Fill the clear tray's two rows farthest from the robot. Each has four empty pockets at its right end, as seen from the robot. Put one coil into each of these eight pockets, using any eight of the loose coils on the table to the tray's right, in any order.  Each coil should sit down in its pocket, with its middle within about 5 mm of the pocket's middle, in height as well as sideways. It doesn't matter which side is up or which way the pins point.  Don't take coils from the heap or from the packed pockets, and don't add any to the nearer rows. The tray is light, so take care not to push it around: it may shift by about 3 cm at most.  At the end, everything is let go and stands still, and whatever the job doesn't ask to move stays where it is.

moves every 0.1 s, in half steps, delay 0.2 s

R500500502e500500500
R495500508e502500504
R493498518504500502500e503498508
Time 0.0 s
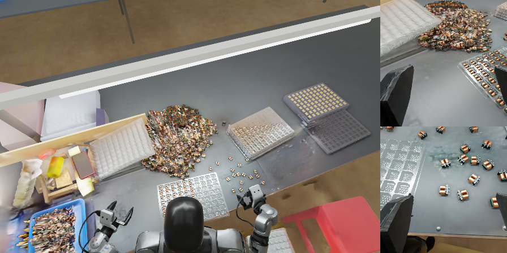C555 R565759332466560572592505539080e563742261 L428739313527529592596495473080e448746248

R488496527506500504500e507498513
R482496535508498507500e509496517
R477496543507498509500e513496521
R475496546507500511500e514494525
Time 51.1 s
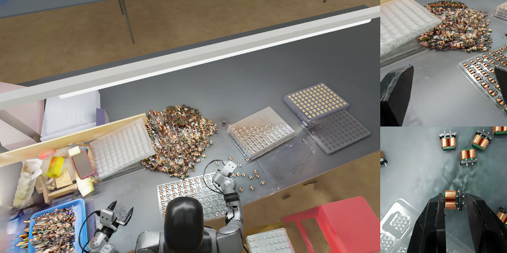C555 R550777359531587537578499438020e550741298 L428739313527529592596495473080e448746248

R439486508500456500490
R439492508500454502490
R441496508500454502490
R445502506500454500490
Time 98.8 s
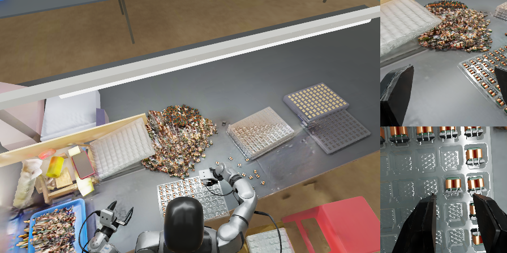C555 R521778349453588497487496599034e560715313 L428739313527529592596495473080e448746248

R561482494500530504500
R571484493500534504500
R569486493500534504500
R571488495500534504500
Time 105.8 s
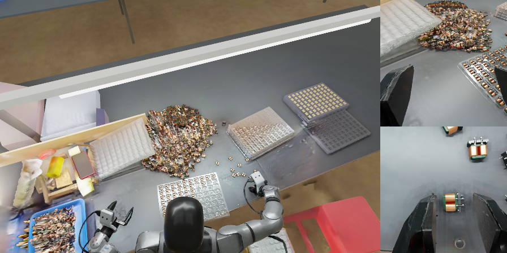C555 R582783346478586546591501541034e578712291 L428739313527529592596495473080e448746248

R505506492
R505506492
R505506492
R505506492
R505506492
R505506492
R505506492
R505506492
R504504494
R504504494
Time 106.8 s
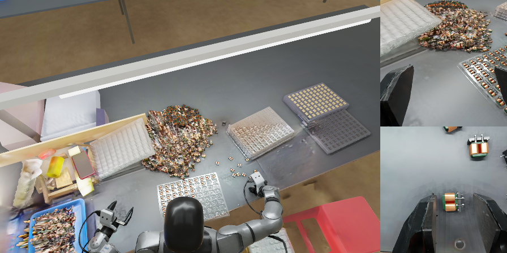C555 R583783346479586546591501541034e578713291 L428739313527529592596495473080e448746248

R504504494
R504504494
R502504496
R502504496
R502502496
R504502494
R504502494
R504502496
R504502496
R504502496
R502502496
R502502496
R502502496
R502502496
R502504496
R502506496
R500506496
R502504498
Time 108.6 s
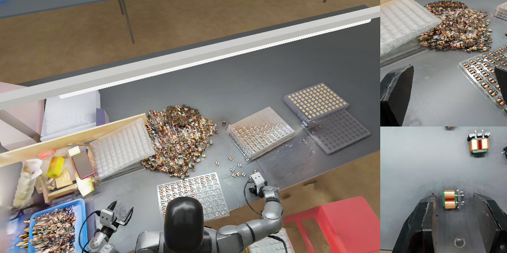C555 R583784345479587545591501541034e578713291 L428739313527529592596495473080e448746248

R500502498500500500466
R500500500500500500466
R500500500500500500480
R500500500500500500481
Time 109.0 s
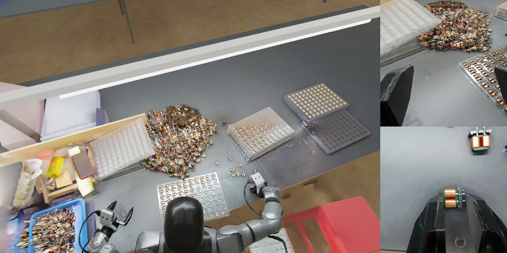C555 R583785345479587545591501541020e578713291 L428739313527529592596495473080e448746248

R500500500500500500481
hold
R500496500
R500492500
R500482500
R504472500
R484466505
R463464508502504500490
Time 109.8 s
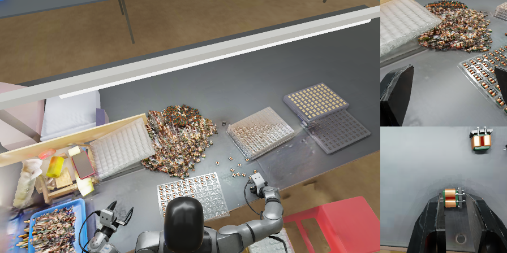C555 R583784344479587544591501541020e578712291 L428739313527529592596495473080e448746248

R435468510
R419474511502504502490
R437482508
R433484508502502504490
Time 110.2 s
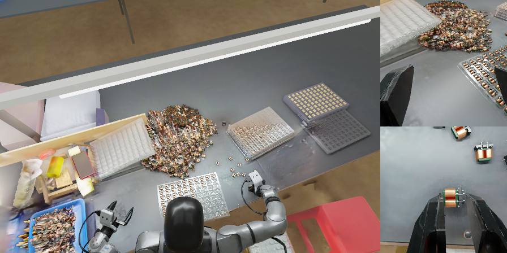C555 R578778344481587545592499540020e580706289 L428739313527529592596495473080e448746248

R431482511502504502490
R429482513
R423486511502504502490
R415488510
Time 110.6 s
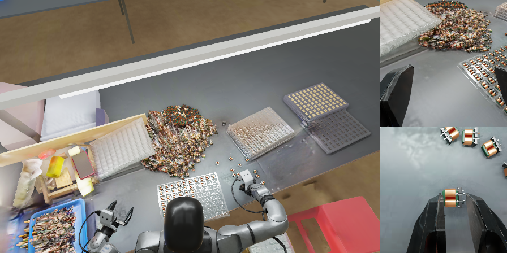C555 R567776345482587545593499538020e580705289 L428739313527529592596495473080e448746248

R415488510502504504490
R415488510
R415488510502504502490
R417488511
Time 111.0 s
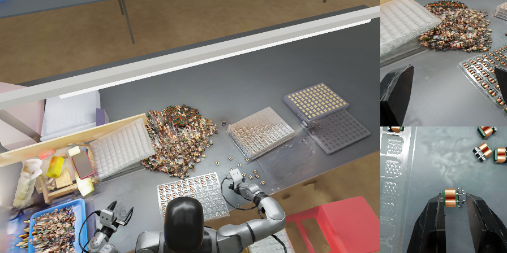C555 R556775346484587546594499535020e579706291 L428739313527529592596495473080e448746248

R419488511502504502490
R415490510
R423490509502502504490
R427492509504504502490e470544524
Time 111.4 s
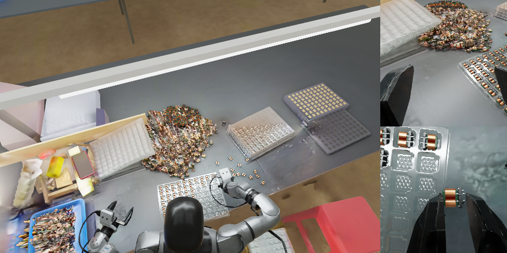C555 R541775348485588546595499532020e576711297 L428739313527529592596495473080e448746248

R421494509504504502490e462550528
R437490510
R449490515504506500490
R441492514504506502490
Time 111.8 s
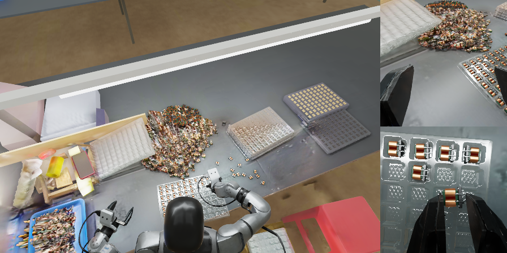C555 R528776348485588546595500531020e570718302 L428739313527529592596495473080e448746248

R443494510
R459496507e467534508
R460500505502502500490e466538504
R455496509
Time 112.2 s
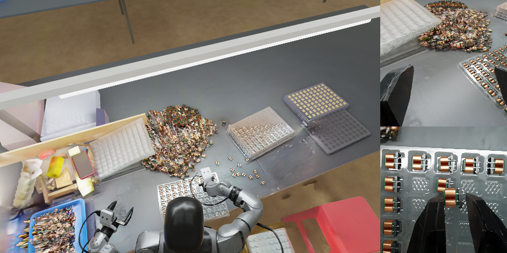C555 R520777349487588547596499527020e565723305 L428739313527529592596495473080e448746248

R475492516506504500490
R473496510
R469494508504502504490e474524500
R475494508e476524496
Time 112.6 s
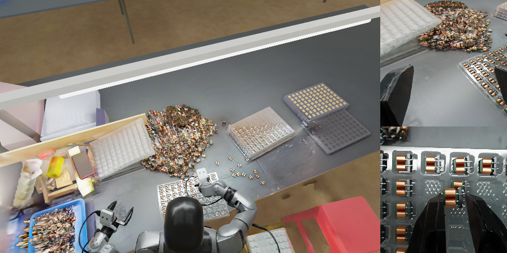C555 R515779349489588546597499526020e560728306 L428739313527529592596495473080e448746248

R479494509
R485496511506502500490
R482498507
R484498505
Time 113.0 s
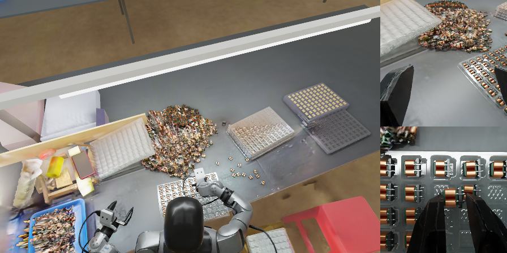C555 R512780350489588546597499524020e556731305 L428739313527529592596495473080e448746248

R486500503e486518493
R486498501e487518491
R488494503
R491486507
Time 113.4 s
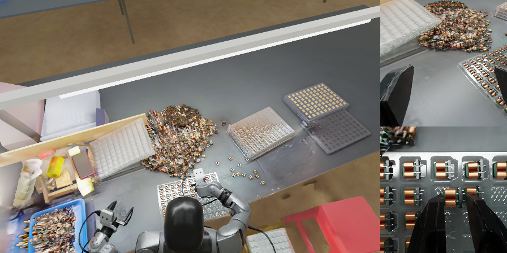C555 R511781350490588547597499523020e555733305 L428739313527529592596495473080e448746248

R488490503
R486490501
R486490501
R486490501
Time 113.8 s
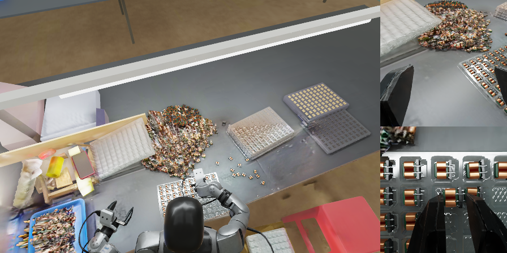C555 R512781350491588547597498522020e554734304 L428739313527529592596495473080e448746248

R486490501
R486490501
R488490501
R492494501
R496496502
R496496502
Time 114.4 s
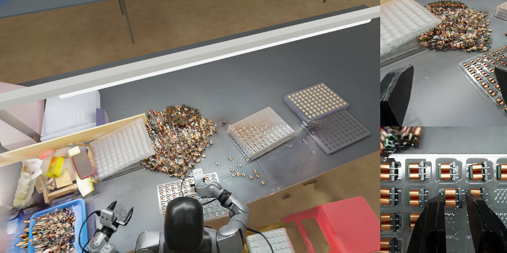C555 R510781350490587548597499523020e554734304 L428739313527529592596495473080e448746248

R498498502
R498496502
R498496502
R498498502
R498498502
R496498502
R496498502
R498498502
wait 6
R498498500
R498498498
R498502496
R496504496
R498508496
R498512496e493514489
R500514494e493514489
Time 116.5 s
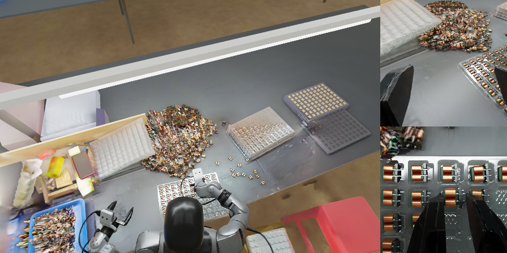C555 R510780351489587549597499523020e554735304 L428739313527529592596495473080e448746248

R504512496
R506504500
R502504498
R502504496
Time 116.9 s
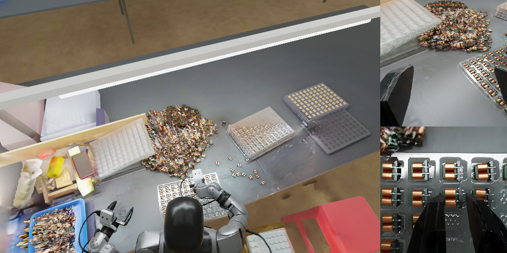C555 R509782350489587549597499524020e553736303 L428739313527529592596495473080e448746248

R502504496
R500504498
R500504498
R500504496
R500502496
R500502496
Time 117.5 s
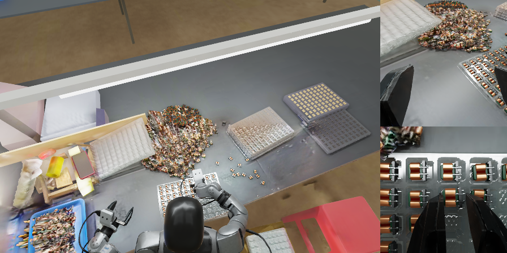C555 R510782350489587549597499523020e553736303 L428739313527529592596495473080e448746248

R498502496
R500502496
R500502496
R498502496
R500502496
R500502496
R498502496
R500502496
R500502496
R498502496
R500502496
R500502496
R498502496
hold
R500502496
R500502496
R498502494
R497502492
R496504494
R498504494
R498504496498500502514
R500504496498500502510
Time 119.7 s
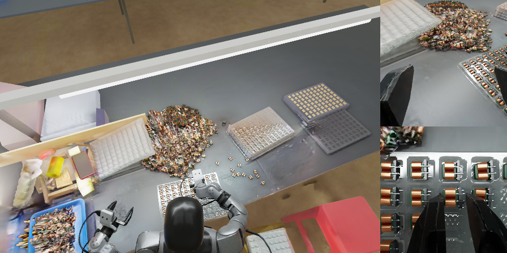C555 R510782350489587549597499524020e553736303 L428739313527529592596495473080e448746248

R500502496498500500507
R500502496
R502502496
R500502496
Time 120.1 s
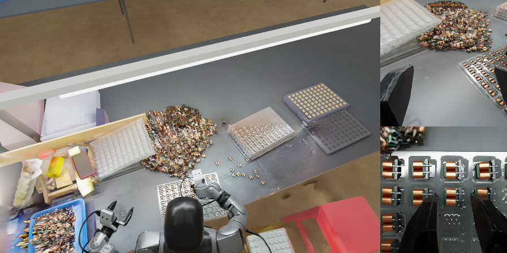C555 R509782350489587548597500524029e552736303 L428739313527529592596495473080e448746248

R500498496
R500494496
R498484496500500502506
R498474498500500502506
